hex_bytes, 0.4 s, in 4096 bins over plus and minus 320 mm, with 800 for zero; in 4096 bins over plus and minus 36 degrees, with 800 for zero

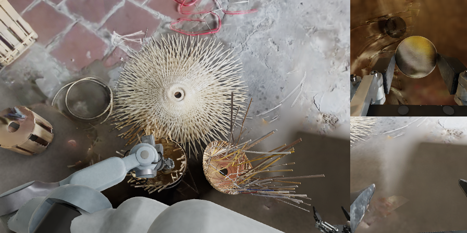R 556 964 -3, 1 58 81, 100 -2 0, 101. L -38 1077 154, 21 98 3, 97 -22 14, 49. Camera 1187, 0 94 34, 100 0 0

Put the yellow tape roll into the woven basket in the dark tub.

8008008008008008000007FC80191A80A811817EC2
